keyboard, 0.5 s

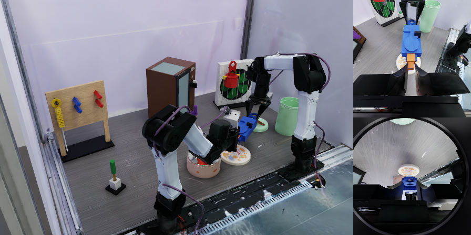R 342 723 1187, -14 96 -23, 85 -1 -53, 38. L 229 723 1010, 53 20 83, 85 -3 -53, 16. Camera 853, 0 52 85, 100 0 0

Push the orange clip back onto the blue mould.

R> a1 r1 x38 L> a1 z22
